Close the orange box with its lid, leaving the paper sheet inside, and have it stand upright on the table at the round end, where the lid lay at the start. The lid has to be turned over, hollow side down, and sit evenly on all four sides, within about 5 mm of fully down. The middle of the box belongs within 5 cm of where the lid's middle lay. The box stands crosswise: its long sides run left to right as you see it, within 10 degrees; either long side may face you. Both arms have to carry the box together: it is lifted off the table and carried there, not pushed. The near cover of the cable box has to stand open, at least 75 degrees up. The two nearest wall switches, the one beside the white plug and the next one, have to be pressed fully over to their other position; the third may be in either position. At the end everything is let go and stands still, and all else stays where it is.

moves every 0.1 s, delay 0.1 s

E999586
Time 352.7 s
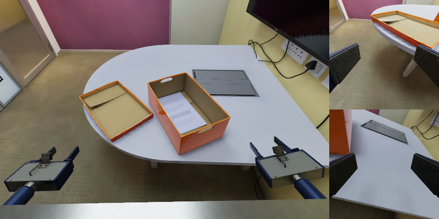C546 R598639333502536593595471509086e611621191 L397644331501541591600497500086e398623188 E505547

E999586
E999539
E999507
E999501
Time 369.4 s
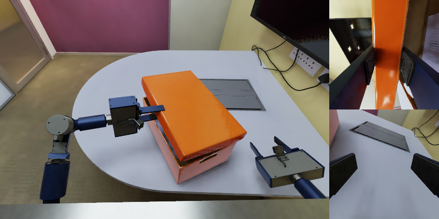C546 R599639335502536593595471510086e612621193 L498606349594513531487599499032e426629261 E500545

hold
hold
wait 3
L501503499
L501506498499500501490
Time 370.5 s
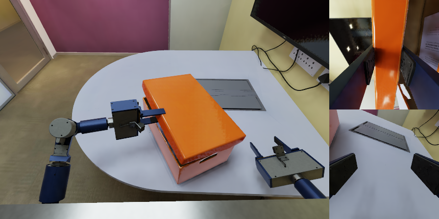C546 R599639335502536593595471510086e612621193 L498611348594514531486599498032e424630259 E500545

L499513500e490503499
L498511501e487503500
L496508503
L495504505
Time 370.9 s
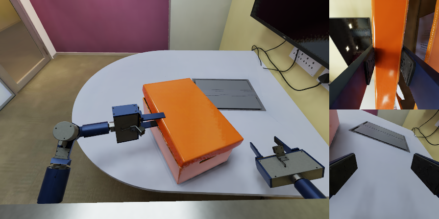C546 R599639335502536593595471510086e612621193 L498616348594514530486599497032e421632257 E500545

L494502505
L493501505
L495503503499500500490e488501504
L496504502e487501502
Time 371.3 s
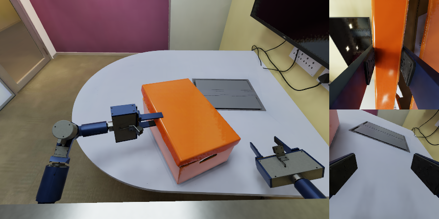C546 R599639335502536593595471510086e612621193 L496617350594514530486599497032e419632258 E500545

L496505500498500500490
L496505499498500499490
L498504498
L499503497
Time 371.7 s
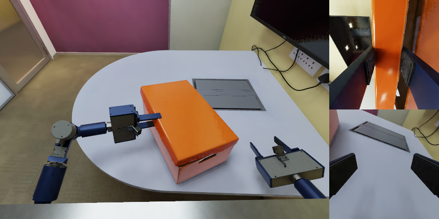C546 R598639335502536593595471510086e612621193 L494619350594514530487599495032e416632259 E500545

L500501497
L500500497499500500490e492502498
Le492501499
hold
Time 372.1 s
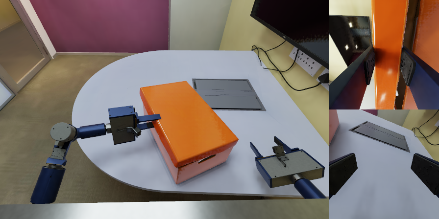C546 R598639335502536593595471510086e612621193 L494619349594514530487599494032e414632258 E500545

hold
hold
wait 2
L500500500500500500515
L500499500500500500515
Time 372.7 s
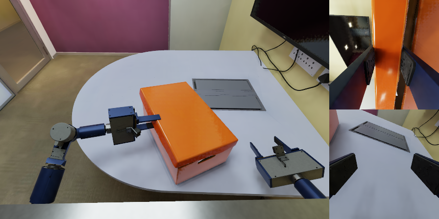C546 R598639335502536593595471510086e612621193 L494619349594514530487599493035e414633257 E500545

L499499500500500500507
L497500499
L495500497
L492500497
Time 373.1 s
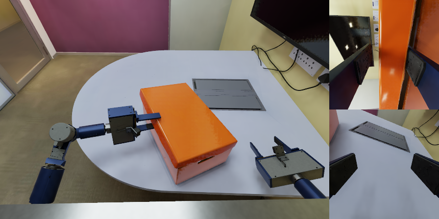C546 R598639335502536593595471510086e612621193 L493619349594513530488599494046e413633257 E500545

L492501497e487502497
L493502497e487502496
L496508498
L498511499498499499500
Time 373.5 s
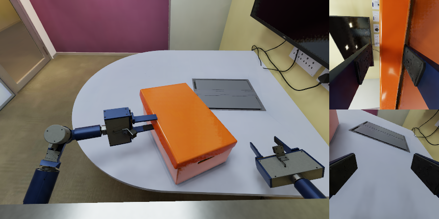C546 R598639335502536593595471510086e612621193 L490620347594513530488599494046e410633256 E500545

L499515499496499499500
L499517500496500499500
L497516499495500498500e491501497
L495514498495499498500e490502495
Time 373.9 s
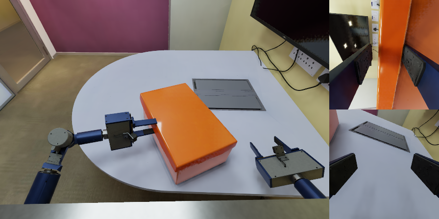C546 R598639335502536593595471510086e612621193 L490626347594513530490599489046e409634254 E500545

L488510495494499499500
L482504492492499498500
L482502492493499498500
L484501493494499498500
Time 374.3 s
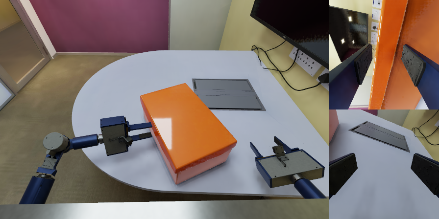C546 R598639335502536593595471510086e612621193 L484630345594513530493598479046e405635251 E500545

L491500496496500499500
L498500499
hold
hold
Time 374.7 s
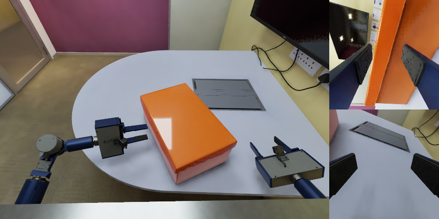C546 R598639335502536593595471510086e612621193 L481630343594513530495596474046e403635249 E500545

hold
R490501491497498504474 L494496502490496498460
R480502481494495507474 L489491504479493496460
R470503472492493511491 L483488506469489495479
R463504465490491514500 L479485507461486494493
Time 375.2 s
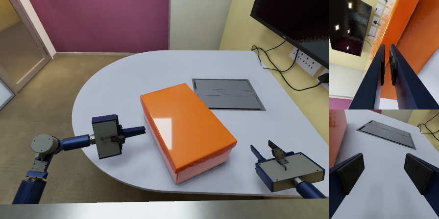C546 R593640329494541591597479516062e614619190 L477627345593517534502587452003e403635249 E500545

R460505462488490514500 L477483508459486493500
R459505461488490514500e465495477 L476483509458486493500
R459504464489491516500 L477483509458486493500
R458503467488493517500e504478489 L477482509458485493500
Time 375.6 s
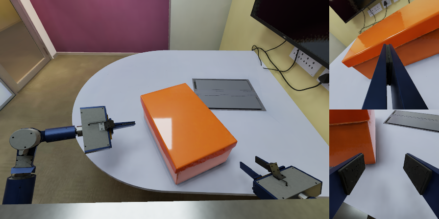C546 R575642313470553580595504532061e613613183 L467621348587531538526537411000e404633255 E500545

R454504472488492514500e517483500 L476484511459484494500e493478532
R449503476490490513500 L475484514459483495500e490479539
R448504481491491513500 L474491519460480496500
R448504483490492513500 L474495523461478498500
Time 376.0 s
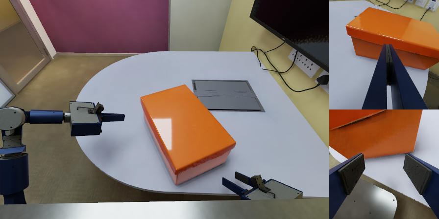C546 R556644302449556565586530541061e614611185 L458617355581546536552473419000e405625272 E500545

R448504484490492513500 L473497525461477499500
R447504484490492513500 L472497526461476499500
R447504484490492513500 L473497526462476499500
R447503484490492513500 L473497526462477499500
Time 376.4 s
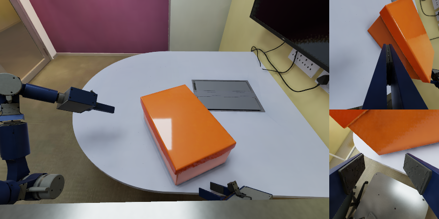C546 R534647294431554548572553544061e607617190 L446617364570565529571435473000e404612290 E500545

R448503484491492513500 L474497525462477498500
R449503484491492513500 L474496525462477498500
R459503488492494511500 L479496520470482499500
R468501491494495508500 L484495516478486500500
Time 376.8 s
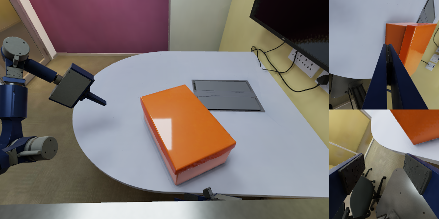C546 R512649287417545532555572542061e599622195 L435618374565575512567436537000e401593305 E500545

R483500495497497504500 L491497508488493500500
R496499499 L497496503
L500498501
hold
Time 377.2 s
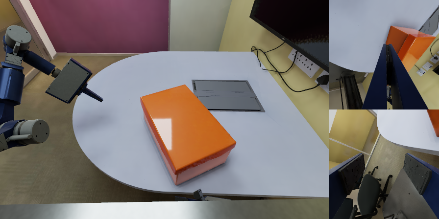C546 R506649285413542527550576541061e595623197 L432616377565576506562443553000e399583310 E500545

hold
B504497494
B508495489
B511493484
B514492483
B514492481
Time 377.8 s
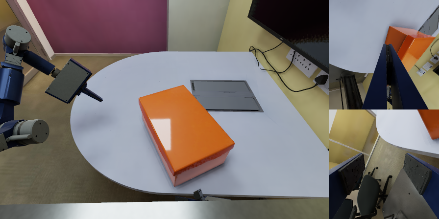C547 R506650280414542528550576541061e595624192 L432617373565576506563443553000e399584306 E500545

B514492480
B514492480
B514492480
B514492480
